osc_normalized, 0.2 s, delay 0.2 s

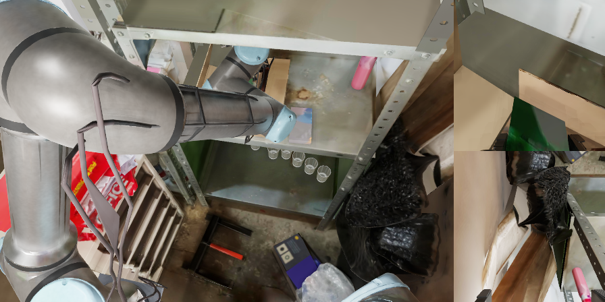R 375 -373 421, 47 0 -88, 1 100 0, 88. L 712 155 34, 49 21 -85, 45 -89 4, 58. Camera 66 -5 744, 46 19 -87, 21 -97 -10

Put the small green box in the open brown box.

[0.000, 0.000, 0.000, 0.000, 0.000, 0.000, -1.00, 0.000, 0.000, 0.000, 0.000, 0.000, 0.000, -0.60]
